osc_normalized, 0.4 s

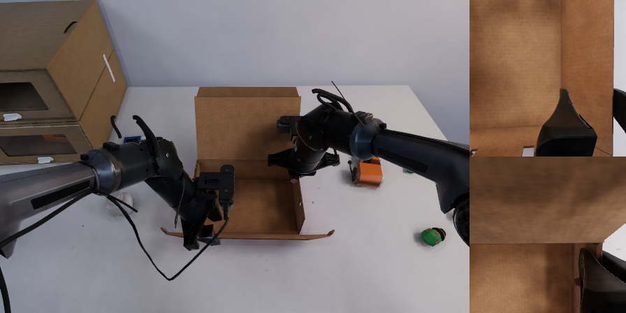R 405 -108 62, 30 -1 -95, -3 -100 0, 5. L 267 77 61, -6 -38 -92, -100 5 5, 45. Camera 10 31 575, 65 1 -76, -1 -100 -1

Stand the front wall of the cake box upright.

[0.000, 0.001, 0.000, 0.000, 0.000, 0.000, 0.96, 0.010, -0.002, 0.012, -0.002, 0.002, -0.007, 1.00]
